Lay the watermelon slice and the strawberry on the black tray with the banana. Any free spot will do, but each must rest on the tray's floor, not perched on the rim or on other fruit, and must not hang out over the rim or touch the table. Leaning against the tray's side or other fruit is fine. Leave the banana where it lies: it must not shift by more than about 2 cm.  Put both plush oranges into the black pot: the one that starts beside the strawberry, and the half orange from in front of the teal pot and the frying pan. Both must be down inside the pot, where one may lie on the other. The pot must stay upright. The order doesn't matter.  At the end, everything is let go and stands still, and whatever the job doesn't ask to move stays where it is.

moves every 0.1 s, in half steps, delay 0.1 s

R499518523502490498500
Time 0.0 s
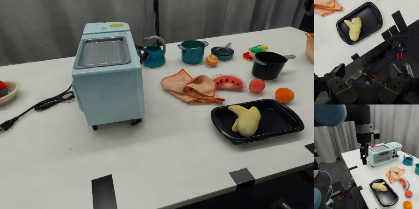C538 R574524334501600500595500467085

R498536546502478498500
R496566581503456495500
R496580599503444493500
R495594612504428489500
R495594612504422489500
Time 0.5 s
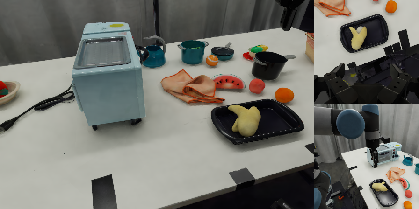C538 R573535350504600504600497494085

R495596612504414489500
R495594612504412489500
R495596612505408487500
R492594610505410487500
R492594610506412488500
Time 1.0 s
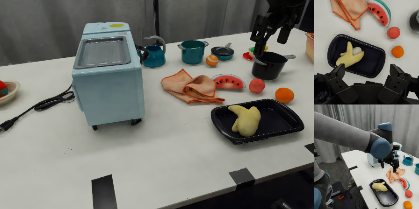C538 R572555376507599513580486558085

R492594610504416489500
R493596612504422489500
R495596612504428489500
R494590602503446493500
R496582591501460496500
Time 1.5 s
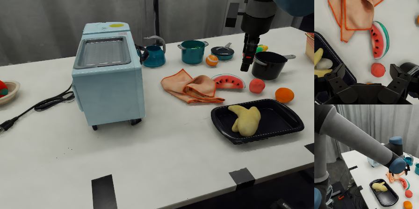C538 R571576402506598521530478593085

R497564568500482498500
R500552553500492498500
R500528527
R500516510
R500504498
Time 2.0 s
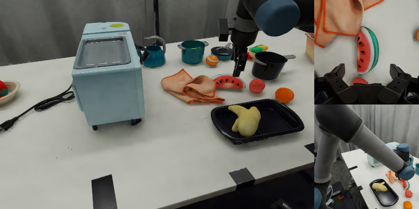C538 R570587415504597522518477596085

R499504496
R499504496
R501504496
R500504498
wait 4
R488518509500500500488
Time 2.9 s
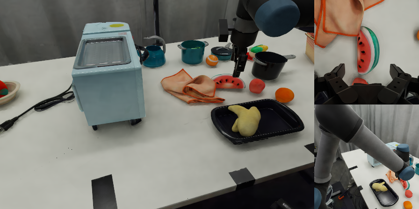C538 R570588415504597522518478596085

R475536518500502500488
R477558524500502500488
R488566521
R500562518
R502552516
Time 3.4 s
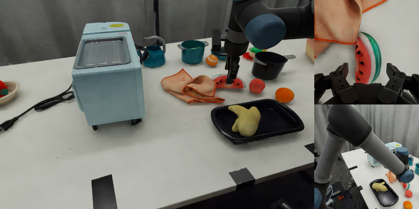C538 R567598418505598521519478596073

R501536512
R500526510
R502508508502500502460
R501498506502500502460
R501494504500500500460
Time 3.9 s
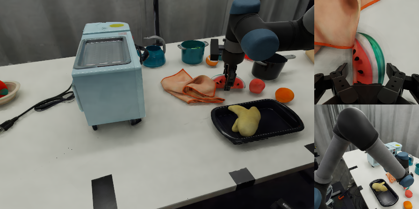C538 R567605420504598522519478596065

R501494504500500500460
R501494504502500500460
R500496502502500502460
R500496502502500500460
R500496502
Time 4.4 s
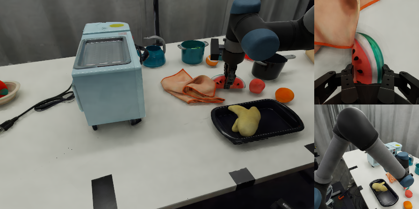C538 R567605420504597522519478596045

R500496502
hold
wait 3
R503472512
R505446521
R509404510500506500490
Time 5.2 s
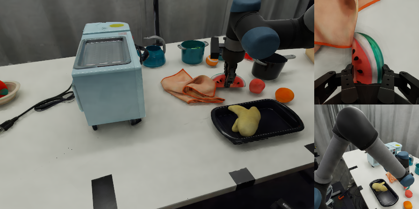C538 R567602421505597522519477596045

R510382490500510500490
R529402436500526500490
R544442396500538500490
R558486366498552500490
R558498366500554500490
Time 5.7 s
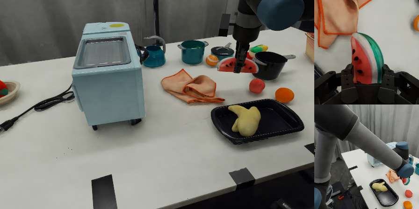C538 R573583410508597521535477591045

R557508364500556500490
R557508364500554500490
R552508375500546500490
R548508387500538500490
R537508412500524500490
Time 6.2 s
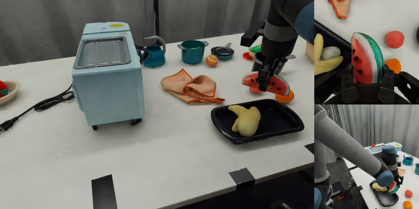C538 R585584380516597516568477570045

R531506429500514500490
R516504463
R509502484
hold
hold
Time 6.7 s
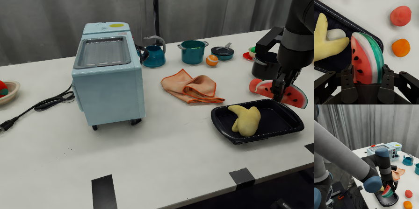C538 R589585369517597515573477564045

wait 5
R498526498498504500490
R496548499498506500490
R496568499498506500490
R496568499
R496562499
R496554499
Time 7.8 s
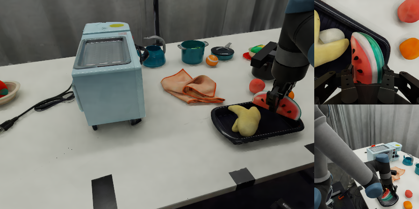C538 R589596369517597514576478562045

R498538498
R498530498
R498514500500500500521
R498508500500500500521
R498502500500500500521
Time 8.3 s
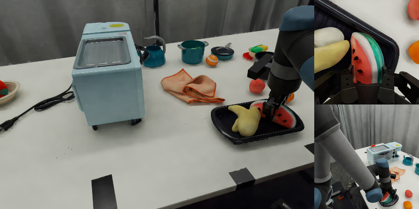C538 R589603369517598514576478562047

R498502500500500500516
hold
hold
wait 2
R495474497
R490446494
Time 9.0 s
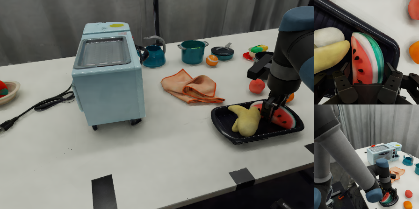C538 R589603369517598514576478562066

R493408506500504502506
R499390521499510504506
R508416570496524511506
R514454608493534516500
R520492635490542521500
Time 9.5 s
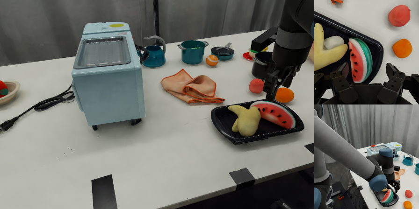C538 R589586376514598510582482555072

R520502633488542521500
R519508619490538519500
R518508607491532516500
R514506581496520509500
R513506565497512507500
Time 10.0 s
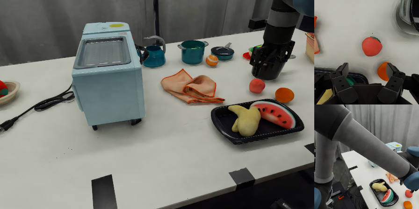C538 R592586403502600501595498530072

R508504533
R505500513
hold
hold
R500522500
R498546500
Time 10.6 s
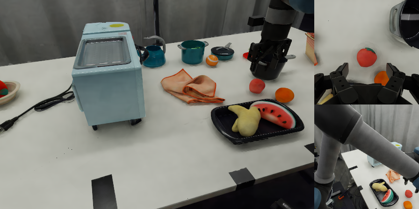C538 R593587409500600500596500527072

R498566498
R498568498
R498562498
R498554498
R497538497
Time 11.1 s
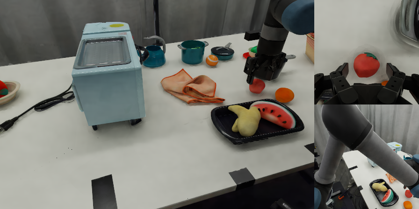C538 R593600410500600500596500526072

R497530497
R498512498500500500460
R498504498500500500460
R497498497500500500460
R497498497498500500460
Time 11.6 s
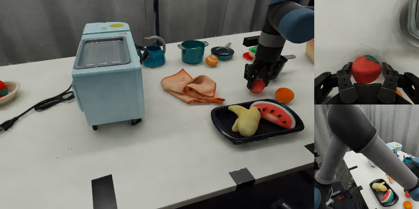C538 R593604410500600500596500526049

R498498498500500500460
R498498500500500500460
R498498500500500500460
hold
hold
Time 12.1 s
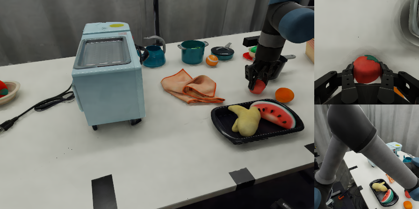C538 R593604409500600500597500526042

R498472500
R500446500
R497408488500496500490
R495392477500494500490
R484412432502486500490
